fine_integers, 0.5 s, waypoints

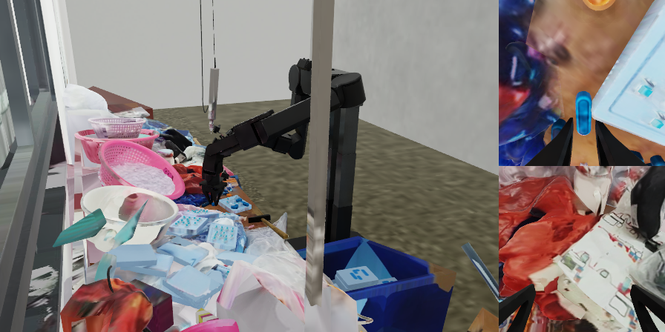R 450 -240 118, 80 -2 -60, -1 -100 3, 99. L 540 82 13, -1 -1 -100, -64 77 0, 23. Camera 976 1756 807, -31 -89 -34, -94 33 0
45033,-23979,11756,27882,67,13887,9913,54024,8186,1326,10684,-29427,126,2281

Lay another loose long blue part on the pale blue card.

45019,-23980,11738,27891,67,13869,9913,54021,8113,965,10699,-29402,80,2245
